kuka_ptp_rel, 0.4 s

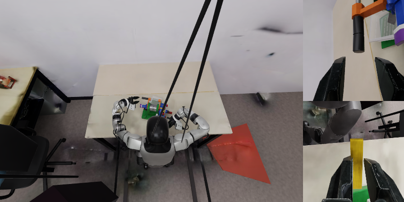R joints -58 -72 58 -9 20 -67 68, 151 -78 132, -41 59 -70, 3 77 63, 12. L joints -45 50 -4 37 -1 -53 -65, 367 151 172, 49 -80 -35, -49 8 -87, 32. Camera -179 24 1119, 49 2 -87, 1 -100 -1

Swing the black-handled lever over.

R: PTP_REL {A1 -13.02, A2 17.29, A3 9.43, A4 8.81, A5 6.24, A6 3.86, A7 10.54}
R: GRIP(0.0)
L: GRIP(31.7)
